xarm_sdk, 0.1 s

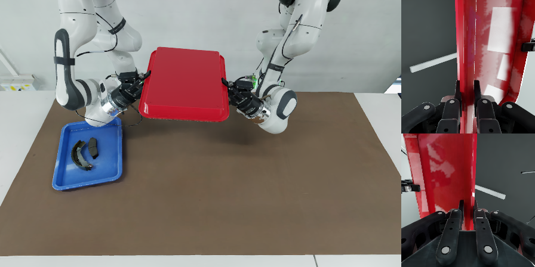R 462 -170 373, 1 76 64, -4 -64 76, 16. L 479 64 359, 0 -75 66, -1 -66 -75, 15. Camera 1053 -28 861, -59 3 -80, 2 100 2
right.set_servo_cartesian([462.5, -170.0, 372.7, 49.8, 1.2, 178.0])
right.set_gripper_position(154)
left.set_servo_cartesian([479.1, 63.7, 359.0, -48.6, -0.3, 179.6])
left.set_gripper_position(147)

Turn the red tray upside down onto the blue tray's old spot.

right.set_servo_cartesian([458.3, -164.1, 367.9, 51.5, -0.6, 178.5])
right.set_gripper_position(0)
left.set_servo_cartesian([470.9, 64.1, 368.3, -49.7, -0.7, 179.1])
left.set_gripper_position(0)
